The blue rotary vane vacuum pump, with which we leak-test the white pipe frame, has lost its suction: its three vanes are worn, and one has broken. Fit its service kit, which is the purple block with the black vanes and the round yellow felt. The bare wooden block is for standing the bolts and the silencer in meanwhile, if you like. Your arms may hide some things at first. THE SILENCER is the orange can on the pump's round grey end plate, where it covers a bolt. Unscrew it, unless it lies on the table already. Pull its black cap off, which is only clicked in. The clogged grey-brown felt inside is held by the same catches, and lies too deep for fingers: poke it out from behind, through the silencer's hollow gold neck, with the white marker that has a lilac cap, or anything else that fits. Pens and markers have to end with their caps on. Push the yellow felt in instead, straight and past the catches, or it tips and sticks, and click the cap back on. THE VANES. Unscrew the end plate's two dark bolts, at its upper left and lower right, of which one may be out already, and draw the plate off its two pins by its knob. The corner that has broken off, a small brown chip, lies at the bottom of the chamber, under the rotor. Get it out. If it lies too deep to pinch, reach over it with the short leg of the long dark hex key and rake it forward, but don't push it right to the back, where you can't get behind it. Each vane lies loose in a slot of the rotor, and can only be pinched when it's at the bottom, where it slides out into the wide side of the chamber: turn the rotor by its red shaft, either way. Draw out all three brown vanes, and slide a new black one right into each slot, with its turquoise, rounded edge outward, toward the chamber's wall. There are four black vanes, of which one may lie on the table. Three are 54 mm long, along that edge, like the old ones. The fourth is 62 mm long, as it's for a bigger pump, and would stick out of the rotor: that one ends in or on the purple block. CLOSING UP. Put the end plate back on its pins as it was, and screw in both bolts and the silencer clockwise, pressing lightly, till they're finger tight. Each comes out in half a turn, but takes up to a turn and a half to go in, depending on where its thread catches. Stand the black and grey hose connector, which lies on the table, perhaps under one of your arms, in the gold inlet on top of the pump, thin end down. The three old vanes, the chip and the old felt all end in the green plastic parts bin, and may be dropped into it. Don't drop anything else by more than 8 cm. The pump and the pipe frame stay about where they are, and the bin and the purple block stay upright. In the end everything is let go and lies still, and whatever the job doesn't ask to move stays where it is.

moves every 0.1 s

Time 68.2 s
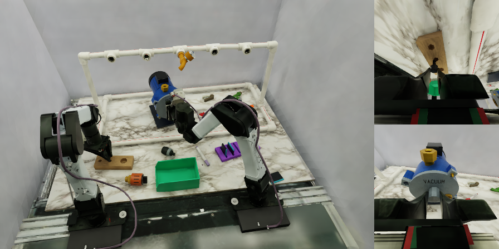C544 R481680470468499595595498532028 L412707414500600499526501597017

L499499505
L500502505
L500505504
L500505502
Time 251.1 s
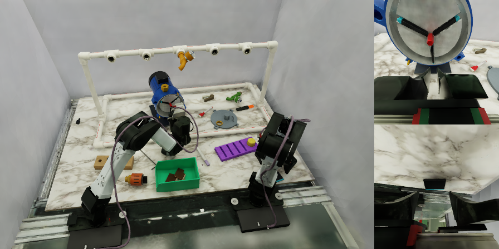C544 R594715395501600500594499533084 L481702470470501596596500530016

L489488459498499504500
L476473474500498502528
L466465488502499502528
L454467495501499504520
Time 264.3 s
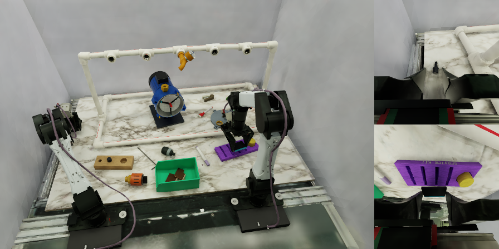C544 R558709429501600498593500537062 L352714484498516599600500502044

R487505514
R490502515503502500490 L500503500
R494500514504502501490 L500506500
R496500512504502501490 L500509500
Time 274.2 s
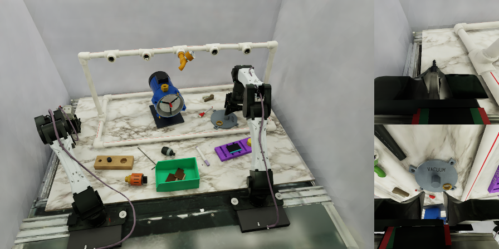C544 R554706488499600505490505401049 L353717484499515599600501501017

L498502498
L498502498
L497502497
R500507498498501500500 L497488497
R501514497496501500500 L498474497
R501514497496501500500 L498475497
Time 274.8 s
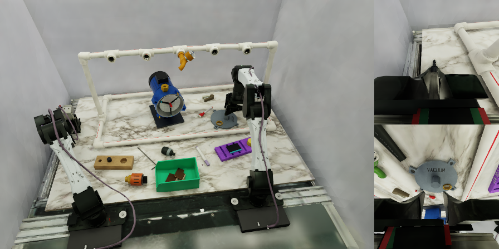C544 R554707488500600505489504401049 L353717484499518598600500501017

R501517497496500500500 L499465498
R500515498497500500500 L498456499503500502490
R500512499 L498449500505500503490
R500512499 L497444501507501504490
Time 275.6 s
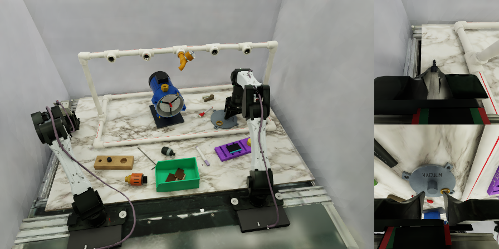C544 R554712486500600500489500401049 L354713482499528596600494503017

R500512503 L496450506513501508490
R501515503 L496450507513501508490
R501517502 L495449507513501508490
R500516503 L495449507513501508490
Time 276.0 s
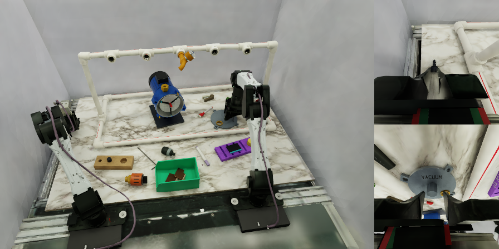C544 R554714486500600499489499401049 L354712482499527596600494503017

R500513504 L496452507513501508490
R500509504 L498462506511501507490
R500508504 L499476505509501505490
R501507503 L500490503505501503490
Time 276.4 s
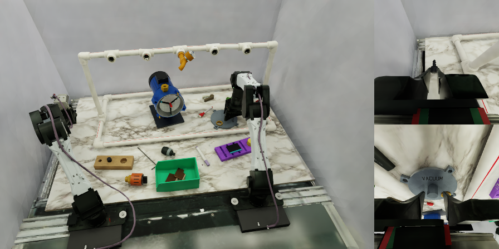C544 R554715487500600500489500401049 L353701484498519598600500502017

R501507502 L501498502503501501490
R500507502 L501500501
R500506502 L501502501
R501505501 L501504500
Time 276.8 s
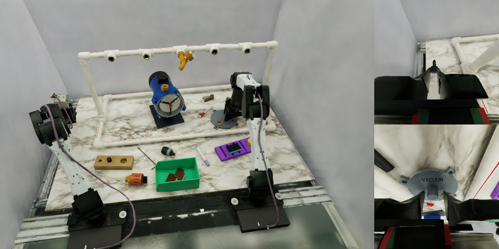C544 R554717487500600500489500401049 L353700484498516599600501502017

R501503500 L500506500
R500500500 L500506500
L500506500
R500498501 L500506500
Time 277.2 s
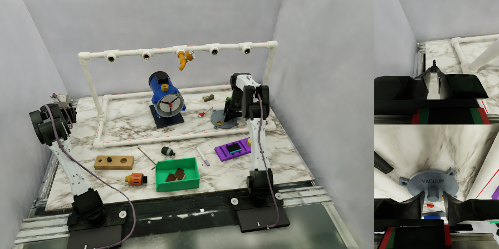C544 R554718487500600500489500401049 L353700484499515599600501501017

R501498501 L500506500
R500498501 L500506499
R500498501 L500506499
R500498501 L500506500
R500498501 L500505500
R500498501 L500505500
R500498501 L500502500
R500498501
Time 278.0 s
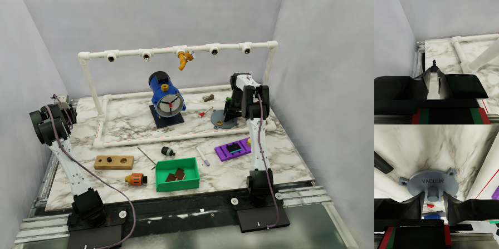C544 R554718487500600500489500401049 L353701484499516599600500501017

R500498501
R500498500
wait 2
R500499500500500500460
R500499500500500500460
R500499500500500500465
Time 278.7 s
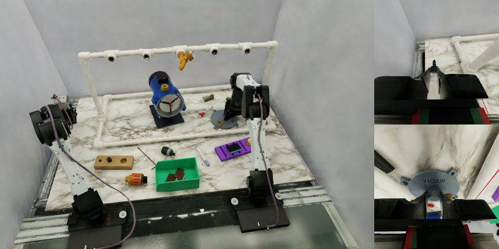C544 R554717487500600500489500401028 L354701484499516599600500501017

R500499499500500500473
R500499499500500500473
R500499499500500500473
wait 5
R500482499502500501490
R500466499505500501490
R499442498509499501490
R497420497514498500490
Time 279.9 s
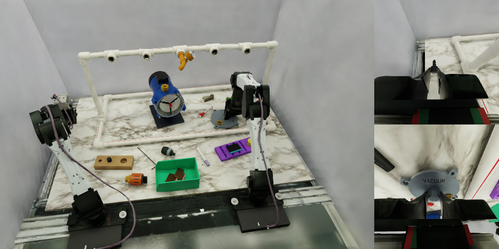C544 R554714486500600501489501401028 L354701484499517599600500501017

R497426500514498500490
R488437494516494497490
R478456486516489493490
R470472480516484489490
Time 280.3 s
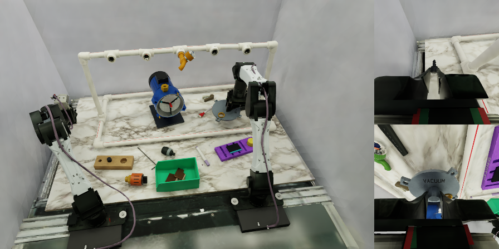C544 R554698483502599511491511401028 L354701484499517599600500501017

R462471485520481487490
R462466496525480487490
R468464501527481486490
R472466502528482486490
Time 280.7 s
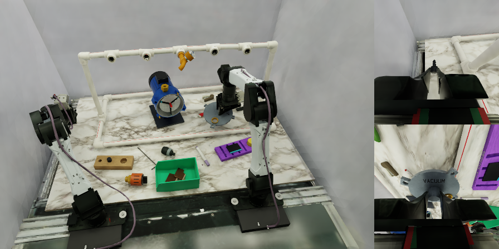C544 R542694473511597522514521403028 L354701484499517599600500501017

R473469502527482486490
R472470501527482486490
R471469502528482486490
R471469503528483487490
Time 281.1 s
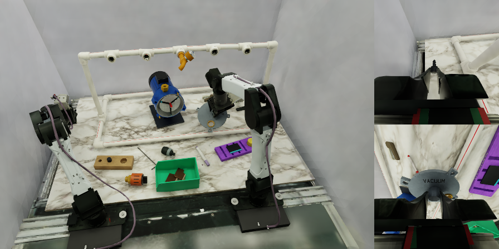C544 R533691467518589542539533414028 L354701484499517599600500501017

R472468503529483487490
R472467505529483487490
R472468505529483487490
R471467505529484488490
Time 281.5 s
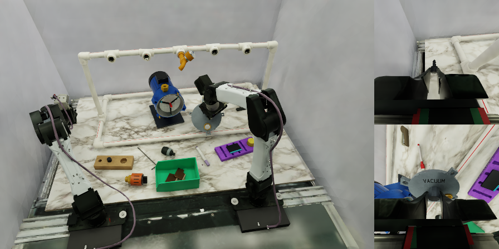C544 R524689462519578559560538430028 L354701484499517599600500501017

R471467505529484488490
R471467505530484489490
R471466505530484489490
R471465505530484490490
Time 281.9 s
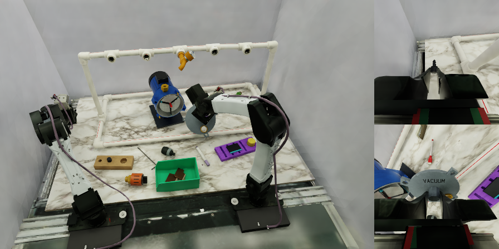C544 R517688457515565574578538450028 L354701484499517599600500501017

R470464505530485491490
R470464505530485491490
R470463504530485492490
R470463503530484493490
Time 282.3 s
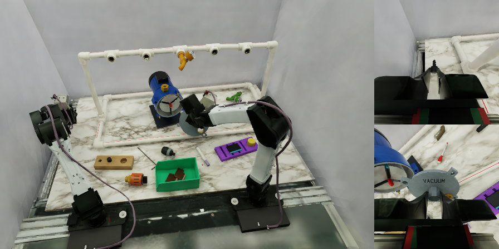C544 R510688454509553585590532471028 L354701484499517599600500501017

R469462502530484494490
R469461502530484494490
R468460501530484495490
R468461501530484496490
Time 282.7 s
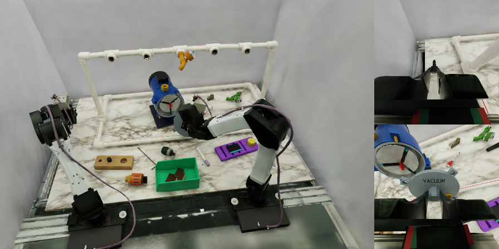C544 R502688451495536593598520498028 L353701484499517599600500501017

R469465500529484496490
R469469499528484496490
R468474497527483495490
R466477502526483495490
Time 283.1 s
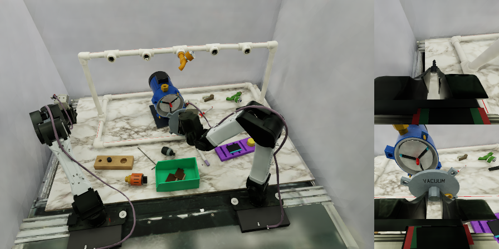C544 R496687449482521596598506517028 L353701484499517599600500501017

R464476507525482496490
R470473508521486501490
R476470512517490505490
R481466514514493509490
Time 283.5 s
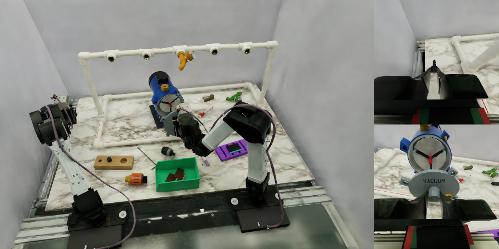C544 R490689451471513595595494530028 L353701484499517599600500501017

R483468516511495510490
R484470518510497510490
R483468517509498511490
R482468515509497511490
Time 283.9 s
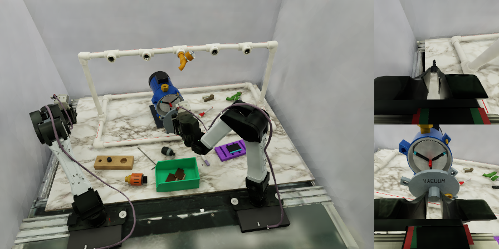C544 R489689454471512595595493530028 L353701484499517599600500501017

R483469515509497511490
R484471515509498510490
R485472514509498510490
R486471510509498510490
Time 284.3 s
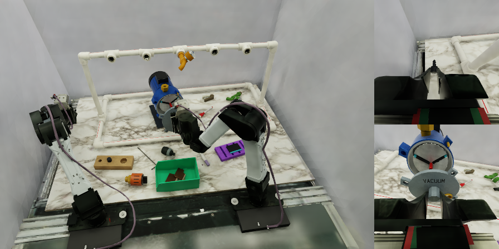C544 R488689457470512595595493530028 L353701484499517599600500501017

R487470508509498510490
R488469507509498510490
R487469507509498511490
R488469507509498511490
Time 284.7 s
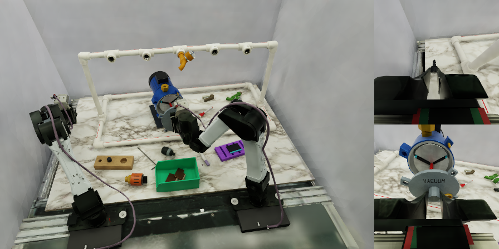C544 R487688457470511595595493531028 L353701484499517599600500501017

R489471507508498511490
R492476505507499509490
R496482503505499507490
R498488501504500505490
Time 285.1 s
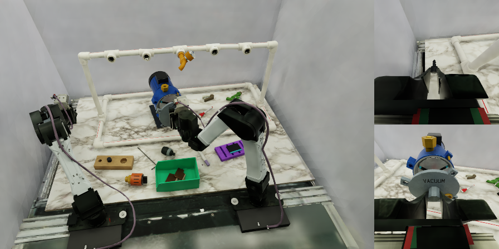C544 R485683459468504595595497532028 L353701484499517599600500501017

R499493500502500503490
R500496500
hold
hold
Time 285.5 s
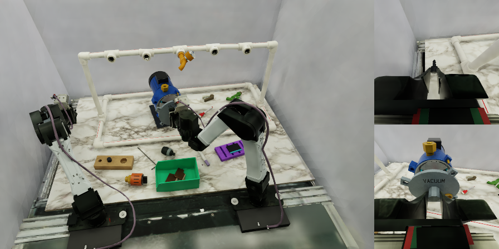C544 R485681459468501595595499532028 L353701484499517599600500501017

hold
R498501505500500500490
R497501509501499500490
R496501511
R496501510
R496500508
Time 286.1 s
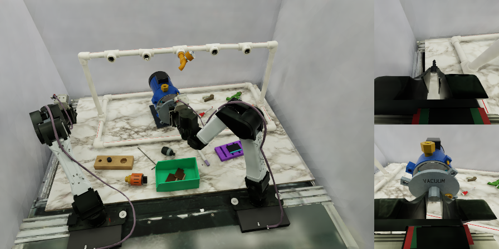C544 R484682462468501595595499532028 L353701484499517599600500501017

R495499508
R495499509
R495501509
R496501507
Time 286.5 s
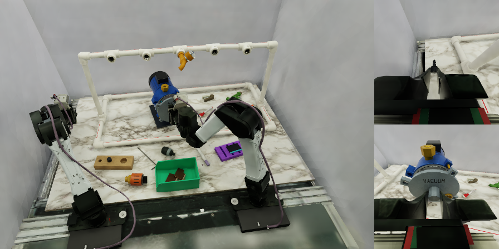C544 R483681464468500595595500532028 L353701484499517599600500501017

R497502503
R498503501
R499504500
R499504500
R499504500
R499504500
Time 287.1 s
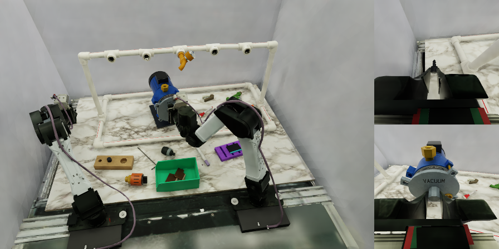C544 R483681465467499595595500533028 L353701484499517599600500501017

R499503500
R500502500
hold
hold
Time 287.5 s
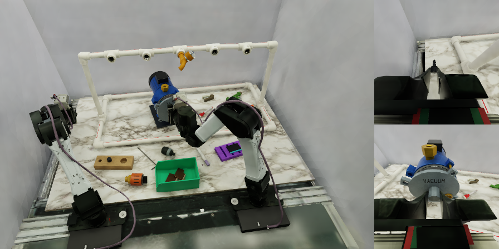C544 R482681465467500594594499533028 L353701484499517599600500501017

hold
hold
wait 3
R500499502
R499500503
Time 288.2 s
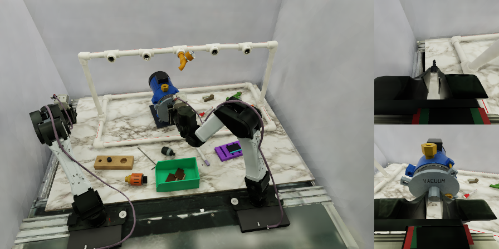C544 R483681465467501594594499533028 L353701484499517599600500501017

R499500503
R499501502
R499503500
R499503500
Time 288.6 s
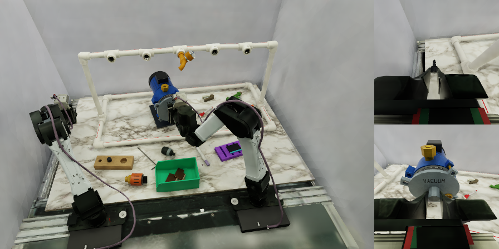C544 R483681466467500595595499533028 L353701484499517599600500501017

R500503500
R500501500
R499499502
R498499505
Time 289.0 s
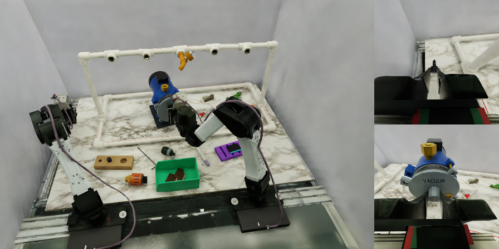C544 R482682466467501594594499533028 L353701484499517599600500501017

R498499506
R497499508
R497500508
R497501506
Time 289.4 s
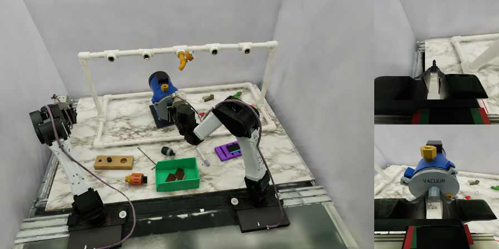C544 R481681468467500594594499533028 L353701484499517599600500501017

R498501506
R498501507
R498501507
R497501508
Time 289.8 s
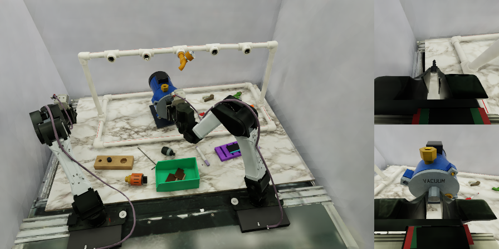C544 R481681470467500594594499533028 L353701484499517599600500501017

R498501507
R498501506
R497501509
R496501512
R500500500
hold
R501500500
hold
R501500500500500500519
R501500500500500500519
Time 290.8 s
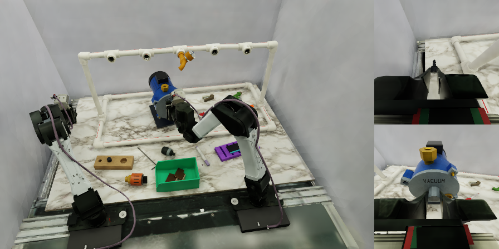C544 R480681471467500594594499533036 L353701484499517599600500501017

R501500500500500500518
R501503499
R502505499
R501505498
R501505498
R506502485
R511499471
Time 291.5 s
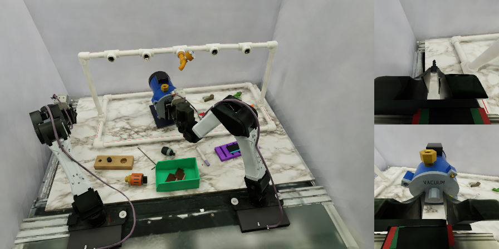C544 R481681470467500594594499533046 L353701484499517599600500501017

R512499469
R510490462496498497513
R507485459493495495513
R505494462487493489509
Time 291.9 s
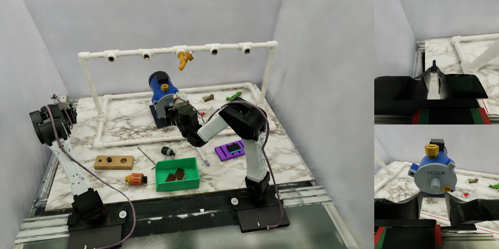C544 R483678460464504593593497536058 L353701484499517599600500501017

R501505468483491485500
R497519474479490481500
R494528476477488479500
R493525475476487479500
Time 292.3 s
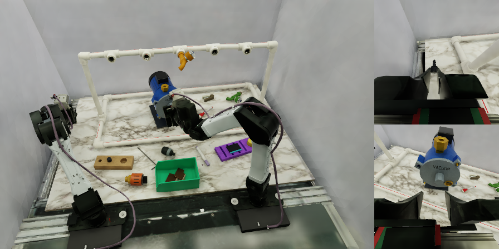C544 R482680455458524588589490545058 L353701484499517599600500501017

R493519473477486480500
R494515472477487481500
R496514471477487481500
R498516470477487481500
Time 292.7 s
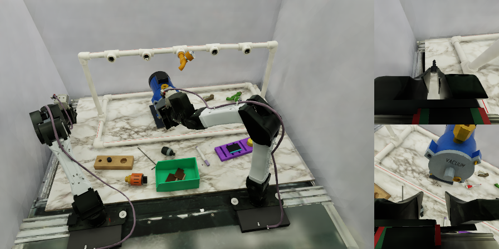C544 R479681450453546575580486558058 L353701484499517599600500501017

R499518469477487480500
R499523468477486478500
R500528468476486477500
R501532467475486475500
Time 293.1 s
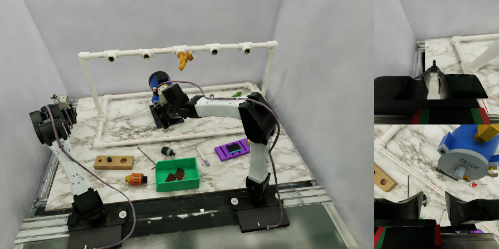C544 R476681446452564560571488569058 L353701484499517599600500501016

R503530465475485475500
R504527465476485476500
R505524464476485476500
R506523463476485476500
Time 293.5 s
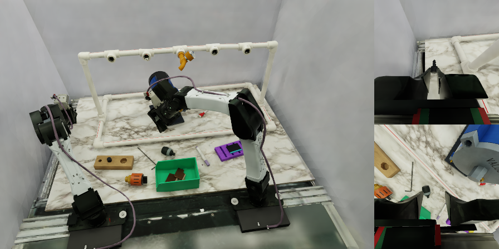C544 R473685441458581540560491580058 L353701484499517599600500501016

R507522463476485476500
R509531464478487478500
R512537467481489480500
R513538470484491483500
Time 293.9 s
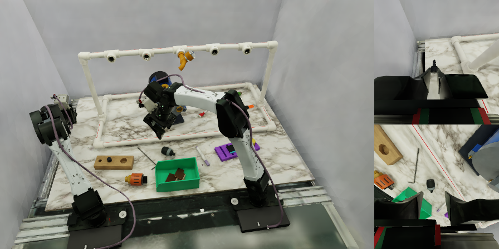C544 R472692436468592522550497587058 L353701484499517599600500501016

R511533477489493487500
R507525483493495492500
R505519487495497495500
R505518488496498495500
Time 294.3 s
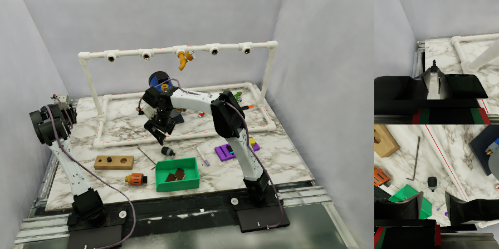C544 R473697433473595516547499588058 L353701484499517599600500501016

R506521489496498495500
R506522489497498495500
R505524489497498495500
R505524490497498495500
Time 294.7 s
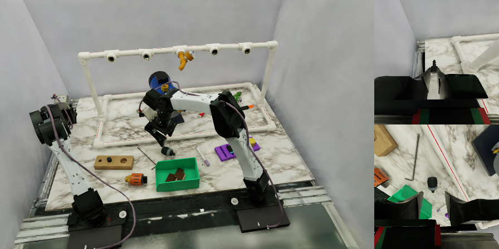C544 R473700433473595515546499589058 L353701484499517599600500501016

R504520490497498496500
R504518490497498495500
R505516490497498495500
R505514490497499495500
